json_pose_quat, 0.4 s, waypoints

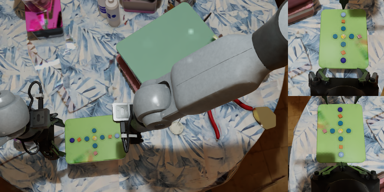R 357 10 130, 5 26 -97, 97 -23 -1, 0. L 402 179 130, -7 -25 -97, -97 23 1, 80. Camera 153 25 1123, 29 -10 -95, -33 -94 0
{"right": {"position": [0.357, 0.010, 0.130], "rotation": [0.087, -0.779, -0.613, -0.100], "gripper": 0.000}, "left": {"position": [0.402, 0.179, 0.130], "rotation": [0.107, 0.617, -0.776, 0.075], "gripper": 0.080}}

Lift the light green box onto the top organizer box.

{"right": {"position": [0.408, -0.050, 0.200], "rotation": [0.090, -0.750, -0.648, -0.101]}, "left": {"position": [0.431, 0.116, 0.199], "rotation": [0.107, 0.649, -0.748, 0.088]}}
